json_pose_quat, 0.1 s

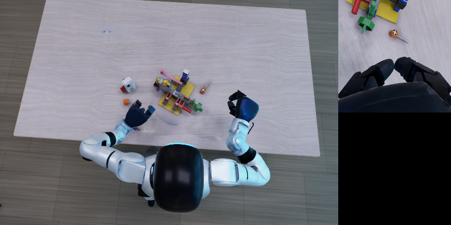R 278 -225 185, 48 32 -82, 87 -25 42, 0, tips -14 87 123, -12 93 121, -51 51 54. L 261 137 89, 68 -26 -68, 23 -81 54, 29, tips 3 63 127, 4 100 132, 43 43 56. Camera 31 27 996, 23 1 -97, 3 -100 0
{"right": {"position": [0.278, -0.225, 0.185], "rotation": [0.033, 0.730, 0.613, 0.301], "gripper": 0.000, "thumb": [-0.014, 0.087, 0.123], "index": [-0.012, 0.093, 0.121], "middle": [-0.051, 0.051, 0.054]}, "left": {"position": [0.261, 0.137, 0.089], "rotation": [0.224, 0.893, 0.212, 0.329], "gripper": 0.029, "thumb": [0.003, 0.063, 0.127], "index": [0.004, 0.100, 0.132], "middle": [0.043, 0.043, 0.056]}}

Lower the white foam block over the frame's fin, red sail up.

{"right": {"position": [0.280, -0.229, 0.189], "rotation": [0.042, 0.731, 0.611, 0.302], "thumb": [-0.014, 0.088, 0.122], "index": [-0.012, 0.094, 0.122], "middle": [-0.051, 0.051, 0.053]}, "left": {"position": [0.263, 0.153, 0.093], "rotation": [0.251, 0.874, 0.303, 0.284], "gripper": 0.036}}
